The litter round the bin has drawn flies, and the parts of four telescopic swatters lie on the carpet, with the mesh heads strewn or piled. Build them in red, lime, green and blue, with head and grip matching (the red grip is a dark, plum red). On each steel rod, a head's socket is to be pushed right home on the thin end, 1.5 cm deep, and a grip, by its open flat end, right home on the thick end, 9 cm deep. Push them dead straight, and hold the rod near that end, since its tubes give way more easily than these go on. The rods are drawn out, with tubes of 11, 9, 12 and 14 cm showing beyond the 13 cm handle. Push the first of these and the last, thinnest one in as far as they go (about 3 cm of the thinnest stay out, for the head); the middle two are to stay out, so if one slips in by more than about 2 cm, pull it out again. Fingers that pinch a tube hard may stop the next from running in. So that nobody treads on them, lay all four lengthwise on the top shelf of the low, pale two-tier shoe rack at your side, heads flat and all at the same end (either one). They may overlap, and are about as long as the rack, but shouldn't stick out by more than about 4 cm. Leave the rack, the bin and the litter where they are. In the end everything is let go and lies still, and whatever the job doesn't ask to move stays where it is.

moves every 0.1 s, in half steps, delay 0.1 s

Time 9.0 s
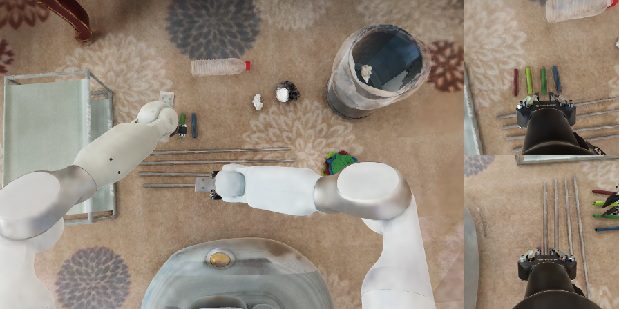C582 R484763256475597498497501600021e567625247 L454759305501599511600499492025e416627237

R499514504 L500516500e518496509
R500512500 L502514499e516494511
R501508502 L499510504
R499506503 L499512504
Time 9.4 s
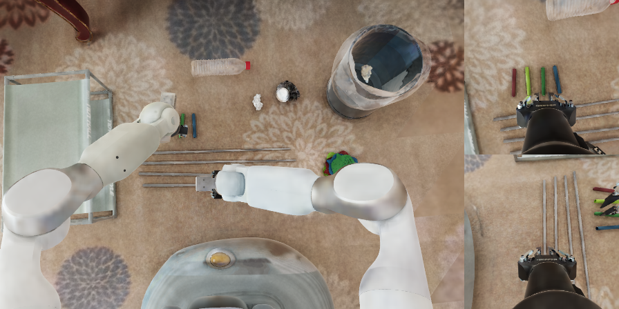C582 R484765257475597499497501600021e566626246 L455761305502599510600499493025e420627238

R499504503 L500510500
R499504503 L501508496
R499504503
R498506501 Le505490509
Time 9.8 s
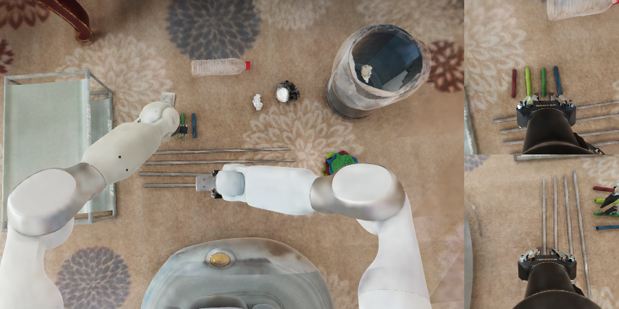C582 R484766257475597499497501600021e565627246 L454762306501599511600499493025e421628239

R498506501 L501502497e508488510
R500506500
R501506502
R500500500 L500500500
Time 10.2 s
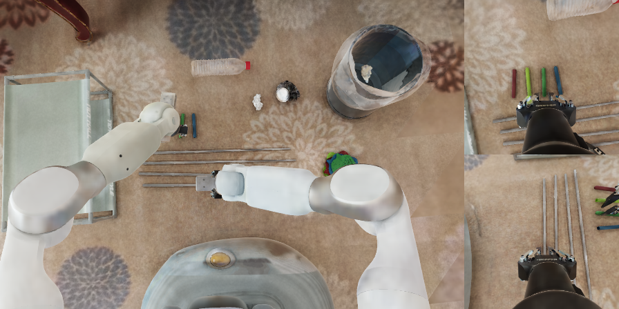C582 R484766257475597499497501600021e565627246 L454762306501599511600500493025e422627240

hold
hold
hold
hold
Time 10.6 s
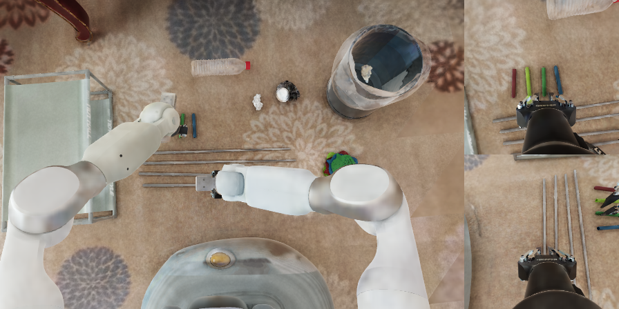C582 R484766257475597499497501600021e565627246 L454763305501599510600500493025e422626240

hold
L501504502
L503508501
L499512498
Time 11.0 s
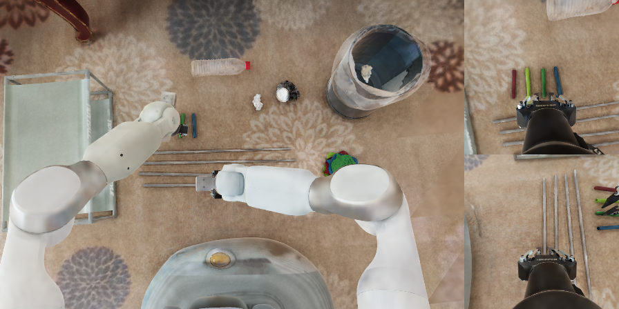C582 R484766257475597499497501600021e565627246 L455763306501599511600499493025e422626240

L496514495
L497512497
L499510496
L499508496
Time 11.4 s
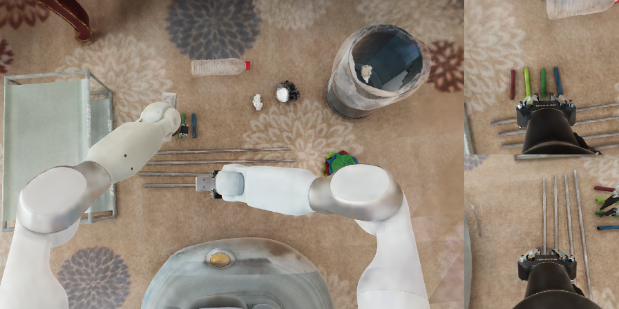C582 R484766257475597499497501600021e565627246 L455764306502599511600499493025e424628240

L497508497
L497508497
L496510495e508496506
L500500500
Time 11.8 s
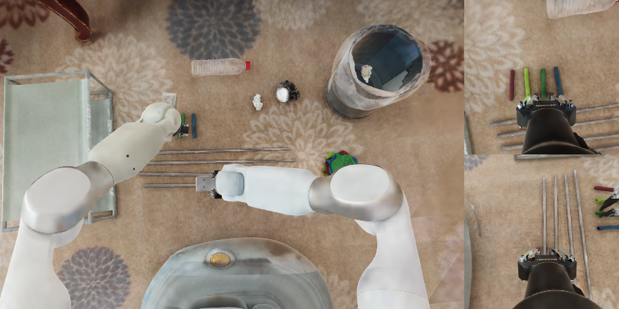C582 R484766257475597499497501600021e565627246 L455765307502599511600499493025e425628240

hold
hold
hold
R499502503 L499500496
L497498492
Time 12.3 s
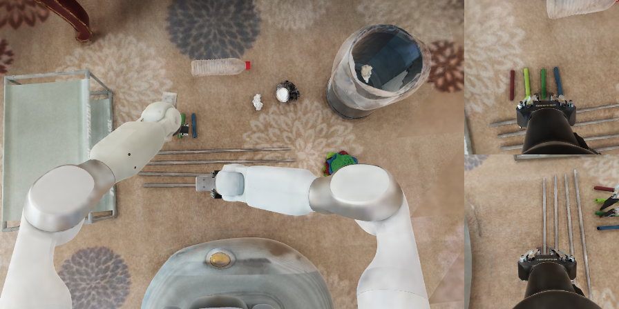C582 R484766257475597499497501600021e565627246 L455765307501599511600499493025e426627240

R499502503498502501479 L496498493
R499502503500502500479 L494496496
R499502504500500500488 L499500496
R496500501500500500494 L497502499
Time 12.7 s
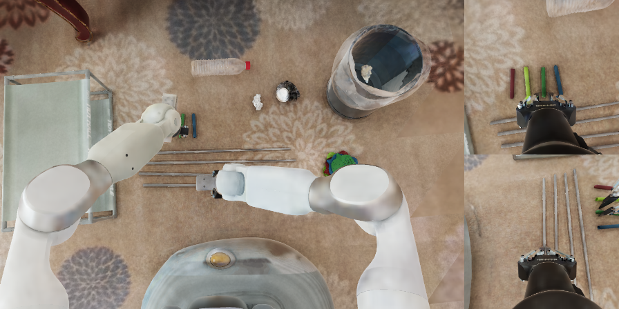C582 R484767257475597498498501600006e565627246 L455765305501599510600500493025e425627240

R498486501500500500494 L498504501499498498475
R500472500500500500494 L497504499499498498475
R522464497 L499502498500500500485
R542464494 L501502497500500500489e502492506
